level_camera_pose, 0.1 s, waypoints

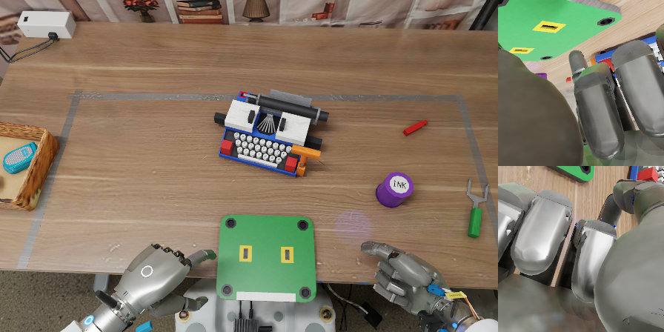R 211 664 159, -89 12 45, -22 -96 -17, 0, tips -51 -160 223, -53 -164 224, -30 -138 134, -6 -138 134, 8 -149 123. L -96 720 107, 38 91 16, 18 -24 95, 68, tips -75 126 222, -75 209 223, -35 150 122, -17 156 123, 5 158 114. Camera 778, -1 90 44, 100 1 0
R553666290411512545478404483000t500500500i500500500m500500500r500500500l500500500 L476680277538591516518476595068t500500500i500500500m500500500r500500500l500500500

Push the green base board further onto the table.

R553666299410516540471409471000 L489681275539591516518475595070
